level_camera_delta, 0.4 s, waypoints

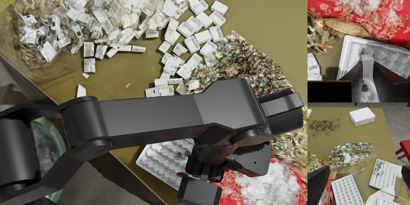R 318 446 -5, 54 63 56, 73 -3 -68, 86. L 85 685 163, -3 100 0, -30 -1 -95, 10. Camera 731, 0 93 37, 100 0 0

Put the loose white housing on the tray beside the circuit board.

R500500500 L500502500500500500497
